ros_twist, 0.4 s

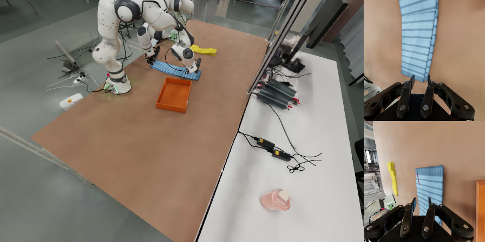R 416 -93 96, -21 61 -76, 17 -75 -64, 40. L 63 -152 67, -9 33 -94, 17 -92 -35, 40. Camera 873 -1142 877, -24 53 -81, 88 48 5

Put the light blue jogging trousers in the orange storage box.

right_twist: {linear: {x: -0.002, y: 0.001, z: -0.001}, angular: {x: 0.00, y: 0.00, z: 0.00}}
right_gripper: {position: 0.040}
left_twist: {linear: {x: 0.000, y: 0.000, z: 0.000}, angular: {x: 0.00, y: 0.00, z: 0.00}}
left_gripper: {position: 0.040}
